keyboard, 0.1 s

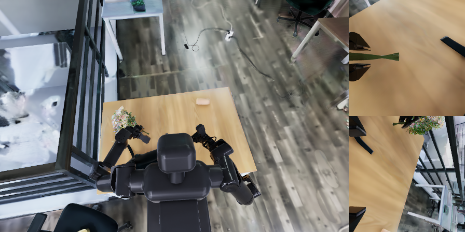R 96 1241 558, -56 48 68, 78 2 63, 107. L -279 1370 621, 17 86 48, -51 49 -71, 22. Camera 1469, -1 88 48, 100 1 0

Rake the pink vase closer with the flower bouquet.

R> a3 w2 L> d3 r2 w1 x22
